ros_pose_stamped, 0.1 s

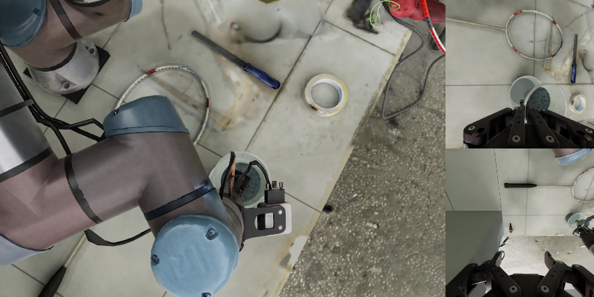R 374 -266 418, 46 1 -89, 1 100 2, 88. L 473 103 140, 0 26 -97, 0 97 26, 3. Camera 484 62 776, -10 18 -98, 87 50 0
right_pose: {position: {x: 0.3737, y: -0.2663, z: 0.4176}, orientation: {x: 0.006, y: 0.972, z: 0.008, w: 0.236}}
right_gripper: {position: 0.0876}
left_pose: {position: {x: 0.4732, y: 0.1033, z: 0.1399}, orientation: {x: -0.001, y: 0.992, z: 0.129, w: 0.000}}
left_gripper: {position: 0.0027}

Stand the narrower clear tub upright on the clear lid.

left_pose: {position: {x: 0.4702, y: 0.0960, z: 0.1409}, orientation: {x: -0.001, y: 0.991, z: 0.130, w: 0.000}}
left_gripper: {position: 0.0000}
